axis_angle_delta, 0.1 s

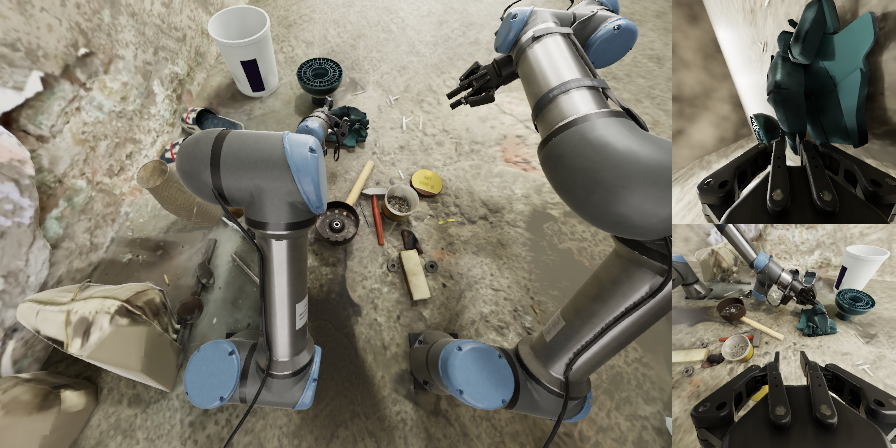R 682 -318 265, -5 75 -66, 100 7 0, 33. L 814 48 101, 85 -15 -51, -44 33 -84, 18. Camera 77 14 769, 40 0 -92, 0 -100 0

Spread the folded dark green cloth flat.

right position: 0.0 0.0 0.0
left position: -0.1 0.3 -0.5; rotation: -0.78 0.47 0.40 1.1; gripper: 0.0
